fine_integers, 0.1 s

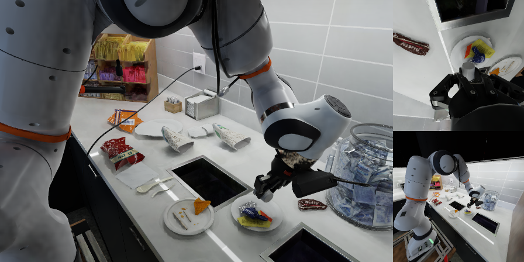R 559 -28 74, -6 39 -92, -99 12 11, 42. Camera 57 -417 574, 50 75 -44, 83 -55 0
55904,-2796,7383,-18868,21819,4968,4237

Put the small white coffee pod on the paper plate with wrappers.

56293,-3652,5671,-19125,21852,5297,337
